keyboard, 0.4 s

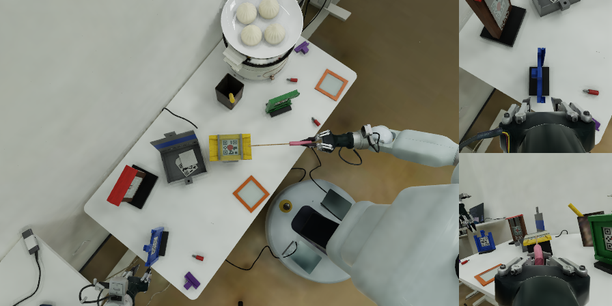R 286 1072 222, -100 3 -5, -4 26 96, 16. L -296 1005 -228, 2 96 28, 99 1 -12, 39. Camera 1176, 0 99 17, 100 0 0

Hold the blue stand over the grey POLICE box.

R> x16 L> f2 s4 k1 e1 l1
